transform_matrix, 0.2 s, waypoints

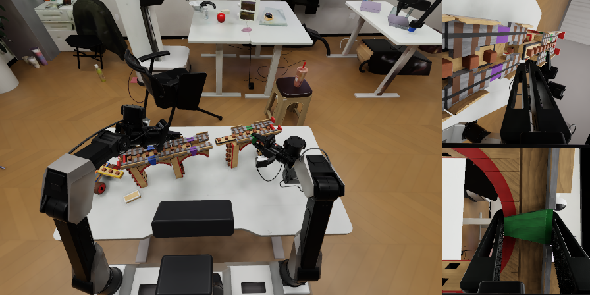R 465 -221 171, 69 72 -5, 6 0 100, 38. L 429 82 243, 51 -71 -49, 32 -38 87, 3. Camera -86 -54 804, 62 -4 -78, -4 -100 1
right matrix: -0.720 0.063 0.691 0.465 0.693 0.003 0.721 -0.221 0.043 0.998 -0.046 0.171; gripper: 0.038
left matrix: 0.802 0.317 0.506 0.429 0.596 -0.381 -0.707 0.082 -0.031 0.869 -0.494 0.243; gripper: 0.003

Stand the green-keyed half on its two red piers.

right matrix: -0.720 0.015 0.694 0.475 0.694 0.005 0.720 -0.217 0.008 1.000 -0.014 0.175; gripper: 0.000
left matrix: 0.824 0.256 0.505 0.439 0.566 -0.407 -0.717 0.078 0.022 0.877 -0.480 0.241
